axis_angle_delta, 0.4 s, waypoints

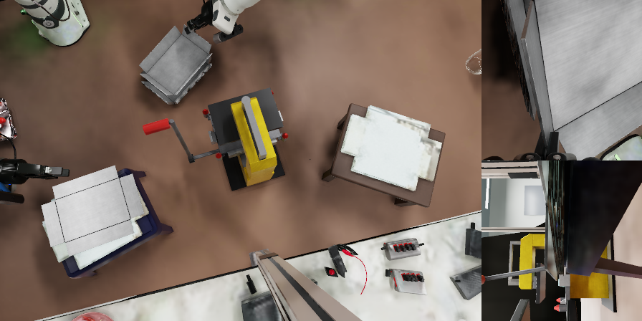R 596 -516 169, 24 97 0, 0 0 -100, 30. L 180 -64 104, -19 -67 -71, 51 -69 52, 3. Camera 872 -43 1078, -20 5 -98, 23 97 0

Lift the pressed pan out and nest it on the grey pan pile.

right position: 0.0 -0.1 -0.1; rotation: 0.01 0.94 -0.33 0.4; gripper: 3.1
left position: 0.4 -1.0 -3.0; rotation: 0.92 0.35 -0.18 1.8; gripper: 0.0
